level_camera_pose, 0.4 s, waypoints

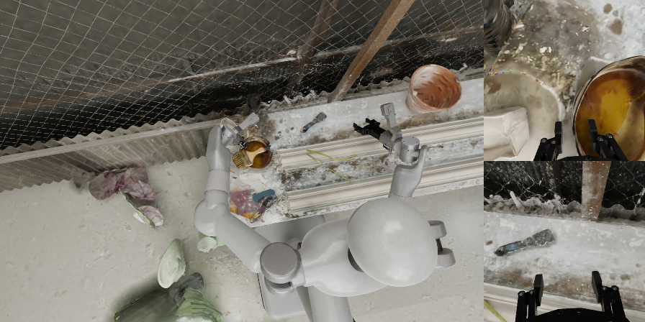R 540 1158 503, -33 64 69, 92 6 39, 58. L 21 1295 469, 35 90 27, 69 -5 -72, 31. Camera 1357, 1 96 27, 100 -1 0
R635790376467564569592506539058 L505824367535590527569495428031

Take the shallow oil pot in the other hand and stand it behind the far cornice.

R635790376466564569592506539058 L507827368535590527569495428033
